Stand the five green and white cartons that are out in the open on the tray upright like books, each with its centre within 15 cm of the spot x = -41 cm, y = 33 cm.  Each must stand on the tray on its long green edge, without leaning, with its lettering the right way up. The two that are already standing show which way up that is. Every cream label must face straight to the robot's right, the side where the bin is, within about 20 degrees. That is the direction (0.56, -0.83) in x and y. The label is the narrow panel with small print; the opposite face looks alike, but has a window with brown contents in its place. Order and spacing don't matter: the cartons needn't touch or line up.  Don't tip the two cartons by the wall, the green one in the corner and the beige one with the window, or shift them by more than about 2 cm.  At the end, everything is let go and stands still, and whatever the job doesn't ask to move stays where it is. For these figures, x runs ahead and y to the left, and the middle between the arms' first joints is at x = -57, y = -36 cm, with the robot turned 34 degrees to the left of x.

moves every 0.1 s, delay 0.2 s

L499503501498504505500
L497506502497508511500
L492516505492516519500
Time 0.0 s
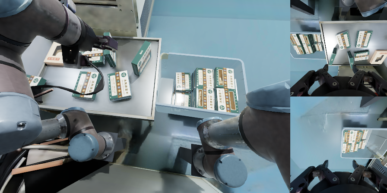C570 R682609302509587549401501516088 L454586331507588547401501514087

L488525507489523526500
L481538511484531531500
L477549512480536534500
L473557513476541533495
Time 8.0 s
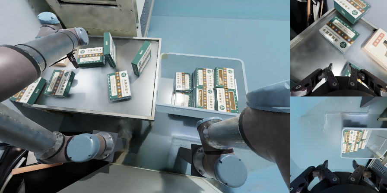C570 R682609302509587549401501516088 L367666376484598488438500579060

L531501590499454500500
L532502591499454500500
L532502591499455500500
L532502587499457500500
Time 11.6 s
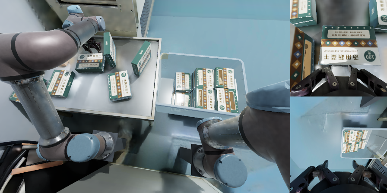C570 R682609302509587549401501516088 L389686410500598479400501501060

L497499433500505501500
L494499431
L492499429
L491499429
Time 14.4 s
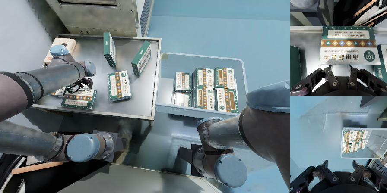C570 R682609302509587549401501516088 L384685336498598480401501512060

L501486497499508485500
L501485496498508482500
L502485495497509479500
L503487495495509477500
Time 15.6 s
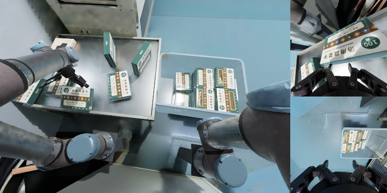C570 R682609302509587549401501516088 L386676334538587468418548531060

L501485488478495478505
L500480489476497478505
L500474487481508478513
L500470485486518477513
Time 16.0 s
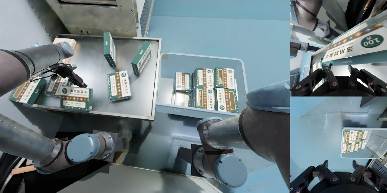C570 R682609302509587549401501516088 L387674332555572457428567519060

L498469480494529478512
L496470477500536479511
L494475475507541483500
L492479474513543486500
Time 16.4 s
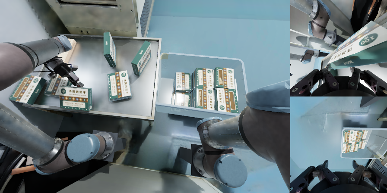C570 R682609302509587549401501516088 L387668328560555442443581517073

L490484473518545490500
L488487473522545492500
L487492475525545495491
L486496477527545497491
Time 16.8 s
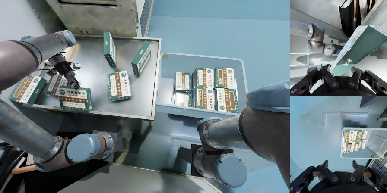C570 R682609302509587549401501516088 L385663322544554428464584541076

L485498480529544499482
L485499483530544501483
L488500486528538504482
L490500489525533506483
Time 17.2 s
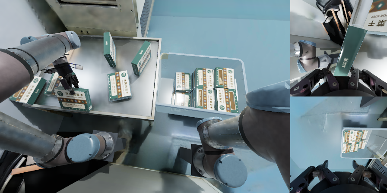C570 R682609302509587549401501516088 L382661316519569430487572568068

L493500493518523506460
L496499496512514504460
L497498498506508503460
L499498500503504501460
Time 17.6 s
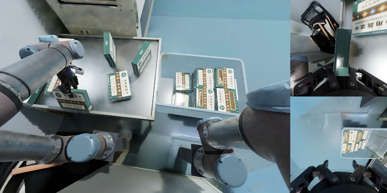C570 R682609302509587549401501516088 L380661314498583444507556582050

L499498500501502501460
L499498500501501500460
L499499500500500500460
hold
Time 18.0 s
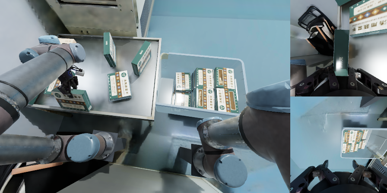C570 R682609302509587549401501516088 L379661314494585447510553584046

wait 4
L501492504501498501490
L501484507502496502490
L501478518506485505490
L502473528509475507490
L501477541514462510490
L500481550517452513490
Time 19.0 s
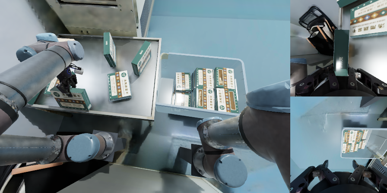C570 R682609302509587549401501516088 L379658315495585448505552585046

L498488557519444514490
L497494561520440515490
L495499563521438515490
L494503564521437515490
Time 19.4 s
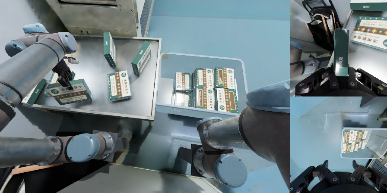C570 R682609302509587549401501516088 L379653326503591460469539586046

L492504564521437515490
L491505565521437514490
L491506558519442513490
L491507552517448511490
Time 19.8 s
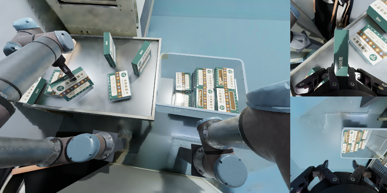C570 R682609302509587549401501516088 L378653340507597477429521568046

L493511539513460508490
L496515528509470506490
L498517517506481504490
L499518509503489502490
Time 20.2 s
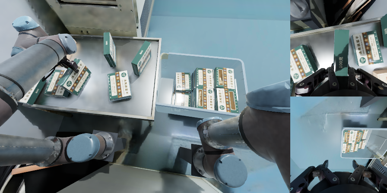C570 R682609302509587549401501516088 L375655354502600496404503526046

L500515504502494501490
L500511501501497501490
L501507500500499500521
L501505500500499500521
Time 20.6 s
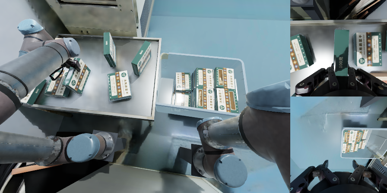C570 R682609302509587549401501516088 L375659357500600500401500514046

L501503500500500500521
L501502500500500500521
L501501500500500500515
hold
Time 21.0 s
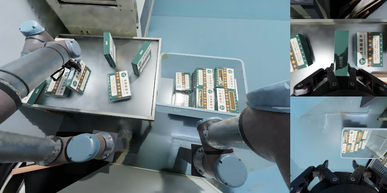C570 R682609302509587549401501516088 L375660358500600500401500513059

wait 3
L500490500
L500479500
L503464502
L505451506500499500500
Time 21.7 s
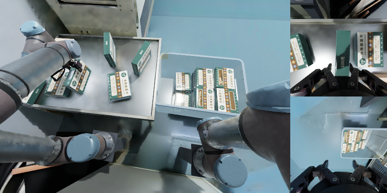C570 R682609302509587549401501516088 L375660357500600500401500513067

L520448522500496500500
L535449537500494500500
L551459554501492501508
L563470566501490501508
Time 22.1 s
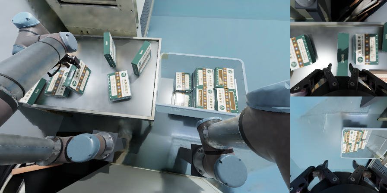C570 R682609302509587549401501516088 L377651359500600499401500512067

L571484575500489501512
L575494579500488500512
L577502582500488500506
L577507583500488500506
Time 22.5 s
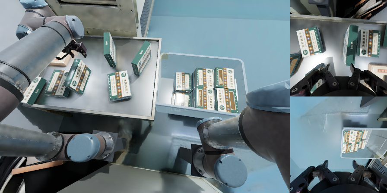C570 R682609302509587549401501516088 L388643371500600500400500506074

L574508580500489500500
L570508576500490500500
L559506563500492500500
L548504551500493500500
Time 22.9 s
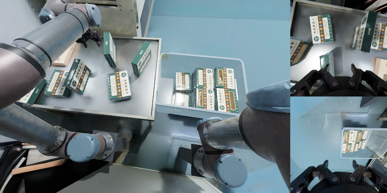C570 R682609302509587549401501516088 L408644393500600500400500495080

L532502534500495500500
L520501521500497500500
L511500512
L505499506
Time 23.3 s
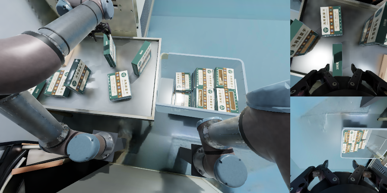C570 R682609302509587549401501516088 L421645406499600499401499489080

L503499503
L501499502
hold
hold
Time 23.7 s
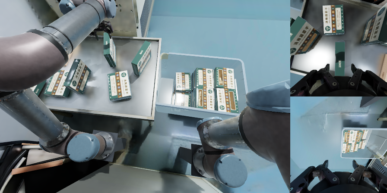C570 R682609302509587549401501516088 L423645408499600499401499488080

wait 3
L500513499
L500525499
L500535499
L499542498500500499500
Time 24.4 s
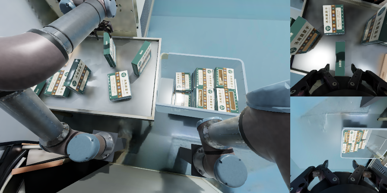C570 R682609302509587549401501516088 L423645409500600500401499488080

L499543498501500499486
L499543499500500499486
L499532499500500500460
L500522499500500500460
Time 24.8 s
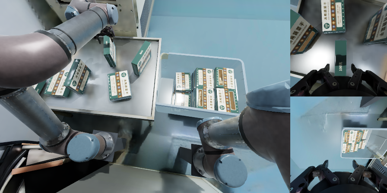C570 R682609302509587549401501516088 L423654408500600500401500488080

L500511499500500500460
L500504499500500500460
L500501499500500500460
L500501499500500500460
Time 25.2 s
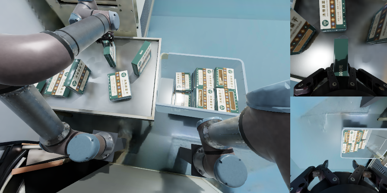C570 R682609302509587549401501516088 L423660408500600500401500488051

L500501499500500500460
L500501499500500500460
L495492498500502500490
L490483498500504500490
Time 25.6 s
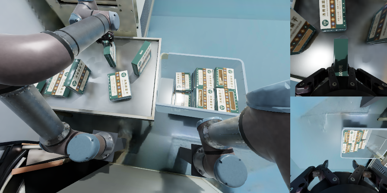C570 R682609302509587549401501516088 L423660408500600500401500488046

L467480499500509500490
L444478503500514500490
L420483504500517500490
L401488504500519500490
L398494498500517500490
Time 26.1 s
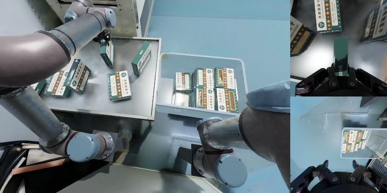C570 R682609302509587549401501516088 L418658408500600500400500492045

L400500493500515500490
L420506489500511500490
L439512488500507501490
L461515491501504501490
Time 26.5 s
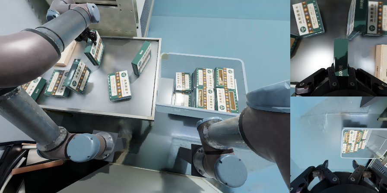C570 R682609302509587549401501516088 L393655408501600500400501508045

L477518494
L488514496
L494510498
L497507499500500500521
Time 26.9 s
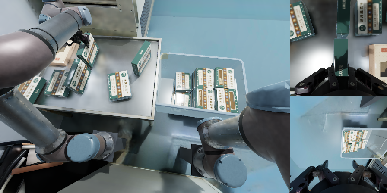C570 R682609302509587549401501516088 L382657406500600500401500513045

L498504499500500500521
L499503499500500500521
L499502499500500500521
L500501500500500500515
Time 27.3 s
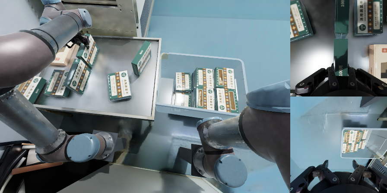C570 R682609302509587549401501516088 L381660406500600500401500513048

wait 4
L500487500
L500476500
L504463499
L509453499500501500500
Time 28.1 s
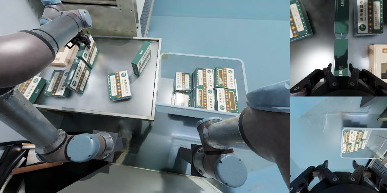C570 R682609302509587549401501516088 L381660405500600500401500513067

L531453494500503500500
L553455490500506500500
L577463484500508500500
L596471480500509500500
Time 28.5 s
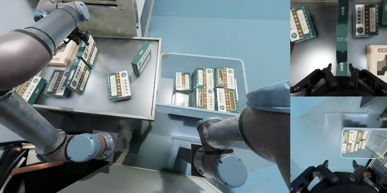C570 R682609302509587549401501516088 L383651405500600500401500514067

L608481476500510500506
L615487475500511500506
L618494474500511500510
L620498474500512500510
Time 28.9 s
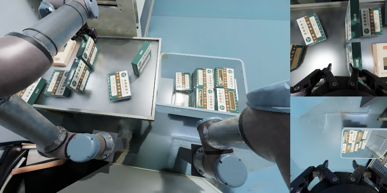C570 R682609302509587549401501516088 L404644401500600500402500521067

L620502474500512500507
L621504474500512500507
L621505475500512500500
L621506475500512500500
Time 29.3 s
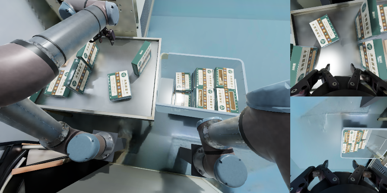C570 R682609302509587549401501516088 L433643395500600499405500530076

L616504476500511500500
L612503477500511500500
L594503481500508500500
L578501485501506499500
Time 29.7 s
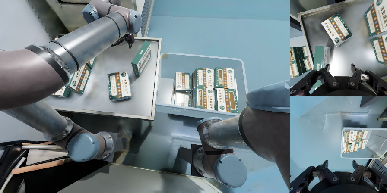C570 R682609302509587549401501516088 L461644389500600499408500540079

L553500490500503499500
L533500494
L518500497
L509500498
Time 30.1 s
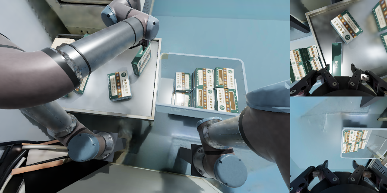C570 R682609302509587549401501516088 L481645386500600499411500545079

L505499499
L502499500
hold
hold
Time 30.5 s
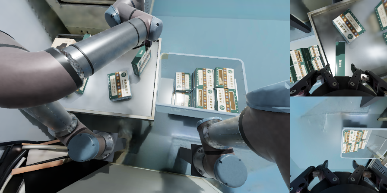C570 R682609302509587549401501516088 L484645385500600499411501545079

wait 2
L498513500
L497525500
L497536499501500501500
L497543499
L497544499501501501487
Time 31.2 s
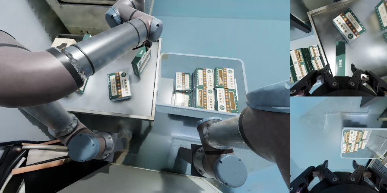C570 R682609302509587549401501516088 L484646385501600499411501545079

L498543499500501501487
L499532499500501500460
L499522499500500500460
L500512499500500500460
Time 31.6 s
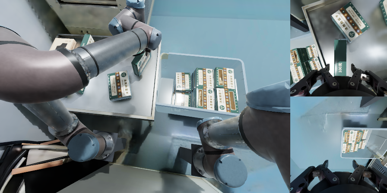C570 R682609302509587549401501516088 L484657385500600500411500545073

L500505499500500500460
L500502499500500500460
L500501499500500500460
L500501499500500500460
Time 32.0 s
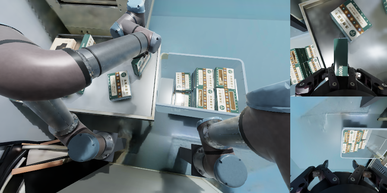C570 R682609302509587549401501516088 L484660385500600500411500545045

L500501499500500500460
L497494502
L494487505
L479484517500499500490
L466481529500498500490
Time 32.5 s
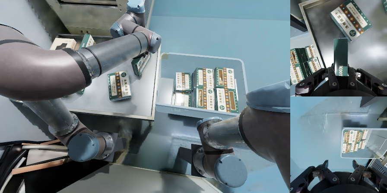C570 R682609302509587549401501516088 L484660385500600500411500545045

L443480540500494500490
L425481547500492500490
L408482544500489500490
L397481540500487500490
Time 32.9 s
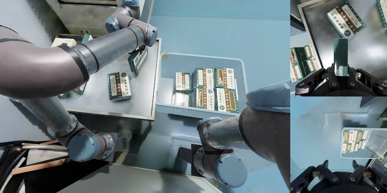C570 R682609302509587549401501516088 L478656390500600500410500544045

L389483533500486500490
L385484526500486500490
L382487522500486500490
L381489519500486500490
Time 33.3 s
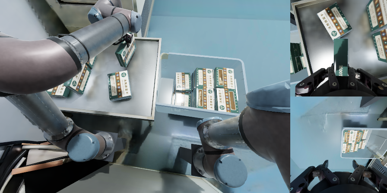C570 R682609302509587549401501516088 L453652401500600500406500534045

L382495518500487500490
L384499518500487500490
L400510516500489500490
L416518515500491500490
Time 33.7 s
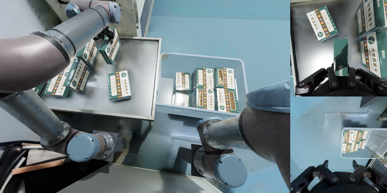C570 R682609302509587549401501516088 L425649406500600500403500523045

L440526511500494500490
L458530508501496500490
L474528505
L483525503
